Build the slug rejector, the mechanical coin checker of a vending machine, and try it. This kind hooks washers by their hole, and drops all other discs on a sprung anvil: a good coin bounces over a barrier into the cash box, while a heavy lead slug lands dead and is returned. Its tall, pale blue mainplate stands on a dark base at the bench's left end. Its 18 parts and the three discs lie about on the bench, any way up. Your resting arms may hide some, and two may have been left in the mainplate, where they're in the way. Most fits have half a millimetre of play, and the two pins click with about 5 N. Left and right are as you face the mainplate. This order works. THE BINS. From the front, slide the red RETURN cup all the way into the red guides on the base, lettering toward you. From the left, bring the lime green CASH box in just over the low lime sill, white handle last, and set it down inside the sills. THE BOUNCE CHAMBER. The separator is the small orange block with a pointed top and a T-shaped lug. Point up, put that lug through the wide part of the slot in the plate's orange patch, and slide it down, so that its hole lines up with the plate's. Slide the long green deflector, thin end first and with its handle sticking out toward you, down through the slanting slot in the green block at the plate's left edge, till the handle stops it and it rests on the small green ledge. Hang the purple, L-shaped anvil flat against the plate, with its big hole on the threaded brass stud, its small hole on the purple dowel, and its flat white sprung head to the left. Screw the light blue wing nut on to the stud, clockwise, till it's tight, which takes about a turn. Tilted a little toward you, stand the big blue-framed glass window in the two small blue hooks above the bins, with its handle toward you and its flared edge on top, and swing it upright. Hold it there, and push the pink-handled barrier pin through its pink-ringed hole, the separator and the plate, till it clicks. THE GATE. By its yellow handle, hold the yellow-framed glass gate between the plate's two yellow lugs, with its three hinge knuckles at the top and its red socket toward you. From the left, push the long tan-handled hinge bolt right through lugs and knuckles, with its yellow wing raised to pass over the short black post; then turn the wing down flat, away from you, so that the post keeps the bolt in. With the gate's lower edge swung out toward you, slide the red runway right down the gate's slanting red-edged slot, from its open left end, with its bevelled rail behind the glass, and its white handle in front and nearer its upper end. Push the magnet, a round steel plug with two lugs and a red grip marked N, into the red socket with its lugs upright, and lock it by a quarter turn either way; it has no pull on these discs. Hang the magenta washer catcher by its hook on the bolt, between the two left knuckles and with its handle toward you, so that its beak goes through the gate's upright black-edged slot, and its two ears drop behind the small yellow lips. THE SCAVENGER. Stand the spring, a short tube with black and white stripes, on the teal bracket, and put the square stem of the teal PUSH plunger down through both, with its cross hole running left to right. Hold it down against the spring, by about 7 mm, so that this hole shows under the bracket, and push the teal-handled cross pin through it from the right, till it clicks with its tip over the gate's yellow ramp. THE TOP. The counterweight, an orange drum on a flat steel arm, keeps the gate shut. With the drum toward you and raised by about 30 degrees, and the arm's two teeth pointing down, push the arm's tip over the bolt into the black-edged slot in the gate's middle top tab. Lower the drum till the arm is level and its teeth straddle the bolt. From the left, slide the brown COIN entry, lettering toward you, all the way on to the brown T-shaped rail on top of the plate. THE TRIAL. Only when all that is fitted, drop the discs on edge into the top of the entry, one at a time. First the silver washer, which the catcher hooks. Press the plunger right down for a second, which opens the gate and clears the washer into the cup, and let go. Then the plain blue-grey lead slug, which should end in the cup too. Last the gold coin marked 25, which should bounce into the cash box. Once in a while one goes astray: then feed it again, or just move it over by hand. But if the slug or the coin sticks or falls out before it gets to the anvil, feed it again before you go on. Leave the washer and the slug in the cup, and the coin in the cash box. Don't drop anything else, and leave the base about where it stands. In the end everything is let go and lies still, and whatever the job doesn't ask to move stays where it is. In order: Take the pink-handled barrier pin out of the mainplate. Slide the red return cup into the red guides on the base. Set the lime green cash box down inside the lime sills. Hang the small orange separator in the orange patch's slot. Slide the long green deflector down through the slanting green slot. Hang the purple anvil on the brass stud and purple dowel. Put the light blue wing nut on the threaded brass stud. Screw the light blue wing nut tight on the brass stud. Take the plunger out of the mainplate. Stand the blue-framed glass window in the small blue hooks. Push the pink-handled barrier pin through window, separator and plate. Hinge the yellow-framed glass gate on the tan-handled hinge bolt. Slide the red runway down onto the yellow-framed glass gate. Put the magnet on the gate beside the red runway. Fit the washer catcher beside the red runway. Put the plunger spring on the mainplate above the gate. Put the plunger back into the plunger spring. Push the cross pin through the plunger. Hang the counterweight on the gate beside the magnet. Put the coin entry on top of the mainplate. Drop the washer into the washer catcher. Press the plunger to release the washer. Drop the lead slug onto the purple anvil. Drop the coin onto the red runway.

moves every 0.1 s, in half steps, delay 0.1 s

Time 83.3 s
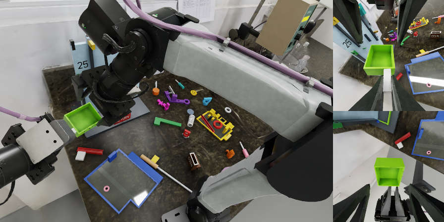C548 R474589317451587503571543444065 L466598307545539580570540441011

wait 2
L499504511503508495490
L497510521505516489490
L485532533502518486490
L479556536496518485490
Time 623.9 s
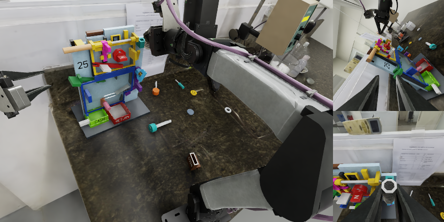C548 R500569379443535575580502560022 L447584334572502569537583459028

hold
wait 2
R510480493504500502490
R521458488511500505490
R519442493515502505490
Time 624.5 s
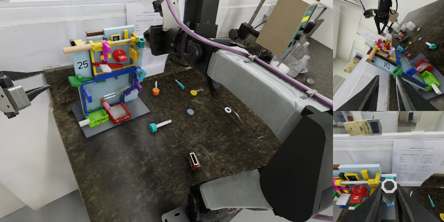C548 R501567379443533575580502560022 L447584334572502569537583459028

R511432501519502507490
R484452519514500507490
R472468531511500505490
R474482532507502503490
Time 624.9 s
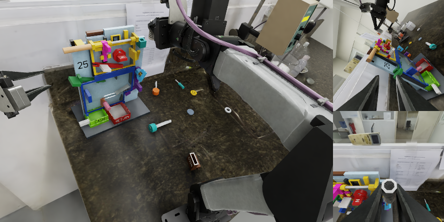C548 R502560380443526578580499559022 L447584334572502569537583459028

R472502527
R476504522
R479502521
R484508519501500503490
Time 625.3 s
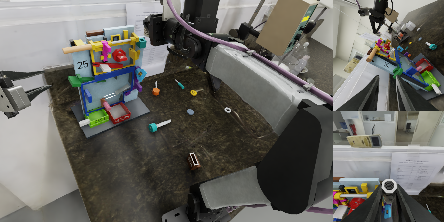C548 R498562383442525578580498560022 L447584334572502569537583459028

R486508516
R488510512499500502490
R489514510
R487520509496500500490
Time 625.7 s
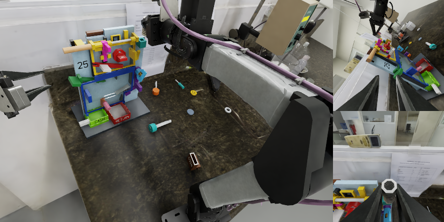C548 R497562385442524578580498560022 L447584334572502569537583459028

R488522507
R489522506
R492516503
R492514503
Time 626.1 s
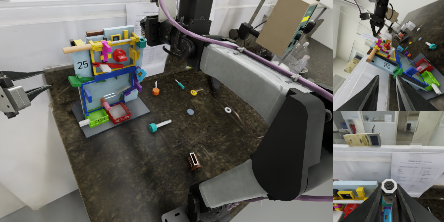C548 R497563386442525578580498560022 L447584334572502569537583459028

R492514503
R494514504
R495514502
R499510502
R500506500
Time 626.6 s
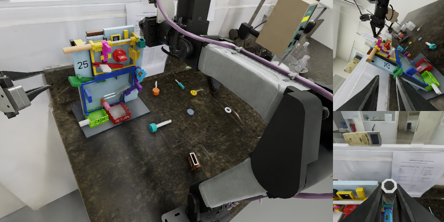C548 R496565386442526577580499560022 L447584334572502569537583459028

hold
hold
hold
hold
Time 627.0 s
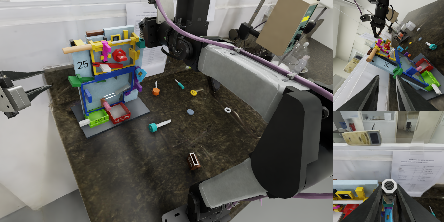C548 R496566386442526577580499560022 L447584334572502569537583459028

hold
R497504501
R496508503
R496514503
R497516501
R497512501
hold
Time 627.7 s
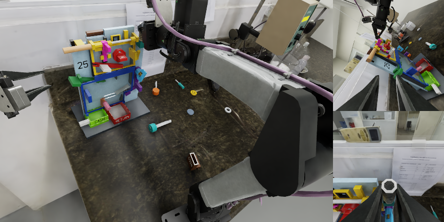C548 R495568386442526577580499560022 L447584334572502569537583459028

hold
hold
hold
R500502500497500501514
hold
